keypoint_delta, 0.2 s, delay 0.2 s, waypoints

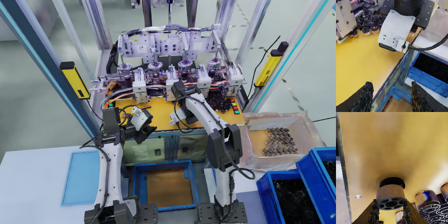R 128 780 502, 30 93 21, -30 -12 95, 25. L -66 677 398, 72 47 52, 59 -1 -81, 39. Camera 1015, 0 82 57, 100 0 0

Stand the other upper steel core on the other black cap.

R501502498493499515500500494 L500500500497501504502500497
